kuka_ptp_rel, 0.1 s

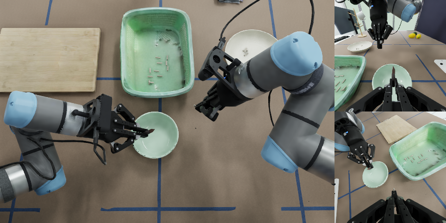R joints 38 -63 92 -51 124 13, 452 -117 117, 1 45 -89, 89 -40 -19, 4. L joints -30 -123 -68 -181 -118 -5, 393 39 79, -2 -82 -58, -100 2 0, 11. Camera 189 -18 796, 35 -1 -94, -1 -100 1

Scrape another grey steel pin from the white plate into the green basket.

R: PTP_REL {A1 -1.26, A2 0.97, A3 -0.82, A4 1.05, A5 -1.01, A6 -2.33}
R: GRIP(0.0)
L: GRIP(0.2)
